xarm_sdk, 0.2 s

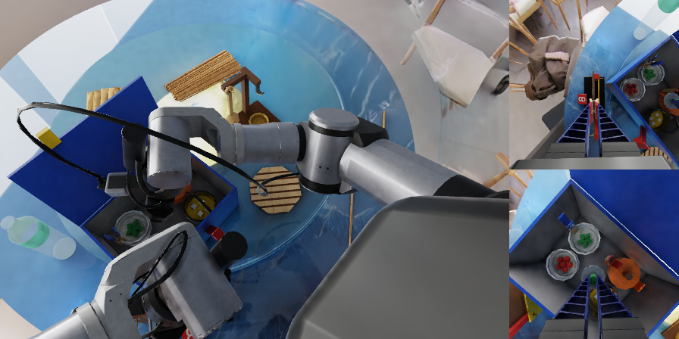R 504 -13 120, 26 26 -93, 70 -71 0, 14. L 324 124 174, 26 33 -91, 82 -58 3, 15. Camera 161 37 825, 31 -34 -89, -74 -67 0
right.set_servo_cartesian([503.9, -12.7, 120.1, -179.8, -21.9, 44.7])
right.set_gripper_position(113)
left.set_servo_cartesian([323.7, 123.5, 173.8, 178.4, -25.0, 55.3])
left.set_gripper_position(124)

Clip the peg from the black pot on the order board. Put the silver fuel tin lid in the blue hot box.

right.set_servo_cartesian([503.6, -12.8, 85.6, -179.8, -21.8, 44.7])
right.set_gripper_position(0)
left.set_servo_cartesian([324.6, 123.3, 165.0, 177.7, -24.9, 56.1])
left.set_gripper_position(0)
